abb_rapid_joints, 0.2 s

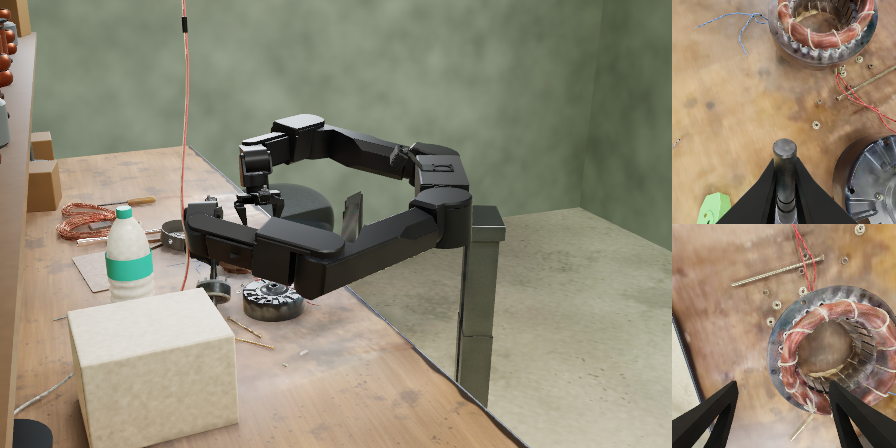R joints -100 13 92 -75 -103 47 82, 549 34 99, -8 19 -98, 94 33 -1, 70. L joints 88 -46 -78 62 106 -67 -79, 623 245 99, 4 -56 -82, -100 -10 2, 12. Torso joints 40. Base. Camera 256 1788 756, 6 -94 -34, -100 -6 0
T_ROB_R: MoveAbsJ [-99.9,13.2,92.5,-75.3,-103.1,47.1,82.0], vmax, fine, tool0;
T_ROB_R: g_MoveTo 69.9;
T_ROB_L: MoveAbsJ [87.7,-46.2,-78.4,62.4,106.5,-67.1,-79.4], vmax, fine, tool0;
T_ROB_L: g_MoveTo 12.5;
Set_torso [40.0];
Set_base [0.0,0.0,0.0];

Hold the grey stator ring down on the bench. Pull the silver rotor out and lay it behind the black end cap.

T_ROB_R: MoveAbsJ [-100.6,13.2,92.9,-75.2,-103.2,47.2,81.5], vmax, fine, tool0;
T_ROB_R: g_MoveTo 69.7;
T_ROB_L: MoveAbsJ [87.7,-44.7,-79.0,64.4,102.9,-64.1,-80.1], vmax, fine, tool0;
T_ROB_L: g_MoveTo 0.0;
